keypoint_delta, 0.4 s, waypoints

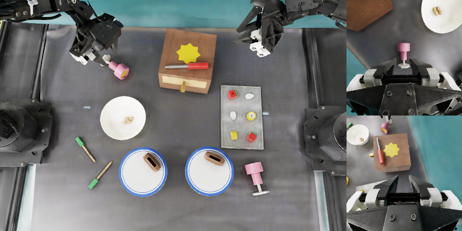R 176 623 415, -63 77 14, 25 2 97, 29. L -197 726 403, 28 94 -20, -59 0 -81, 39. Camera 787, -1 96 29, 100 1 0

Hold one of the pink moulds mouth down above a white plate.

R500500500498500495501500504 L502513498497500496503500503
